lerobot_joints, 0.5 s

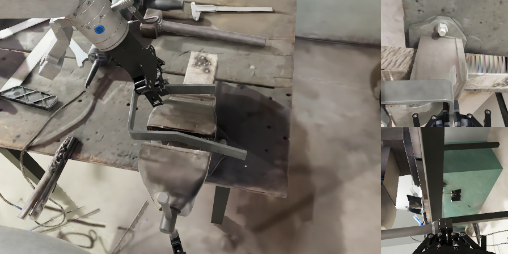R joints -31 60 -59 -115 124 -36 47, 205 -117 -36, 88 47 -9, -8 -4 -100, 0. L joints -123 19 115 -95 79 -47 22, 402 -63 171, 9 -44 -89, 98 21 -1, 5. Camera 63 -188 626, 51 12 -85, 20 -98 -2
{"right_j1.pos": -30.8, "right_j2.pos": 59.8, "right_j3.pos": -59.2, "right_j4.pos": -115.3, "right_j5.pos": 123.7, "right_j6.pos": -36.4, "right_j7.pos": 47.2, "right_grip.pos": 0, "left_j1.pos": -122.6, "left_j2.pos": 19.3, "left_j3.pos": 114.7, "left_j4.pos": -94.9, "left_j5.pos": 79.1, "left_j6.pos": -46.8, "left_j7.pos": 21.6, "left_grip.pos": 7}

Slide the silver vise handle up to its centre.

{"right_j1.pos": -29.4, "right_j2.pos": 54.9, "right_j3.pos": -60.1, "right_j4.pos": -110.7, "right_j5.pos": 122.5, "right_j6.pos": -34.5, "right_j7.pos": 48.1, "right_grip.pos": 0, "left_j1.pos": -122.6, "left_j2.pos": 19.3, "left_j3.pos": 114.7, "left_j4.pos": -94.9, "left_j5.pos": 79.1, "left_j6.pos": -46.8, "left_j7.pos": 21.6, "left_grip.pos": 0}
